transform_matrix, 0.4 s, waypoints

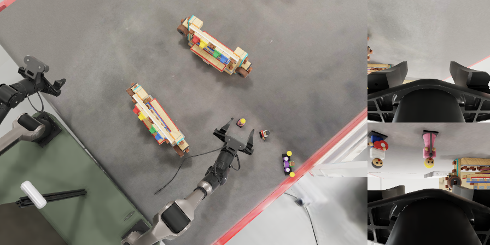R 589 -243 110, 89 31 -34, -33 94 0, 83. L 193 355 214, 59 17 -79, -27 96 0, 84. Camera 304 -226 1498, 10 10 -99, 74 -68 0
right matrix: -0.326 -0.330 0.886 0.589 -0.112 0.944 0.310 -0.243 -0.939 0.002 -0.344 0.110; gripper: 0.083
left matrix: -0.765 -0.268 0.586 0.193 -0.210 0.964 0.166 0.355 -0.609 0.004 -0.793 0.214; gripper: 0.084

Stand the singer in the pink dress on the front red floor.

right matrix: -0.315 -0.331 0.889 0.592 -0.106 0.944 0.314 -0.238 -0.943 0.005 -0.333 0.096; gripper: 0.043
left matrix: -0.765 -0.267 0.586 0.193 -0.210 0.964 0.166 0.355 -0.609 0.004 -0.793 0.214
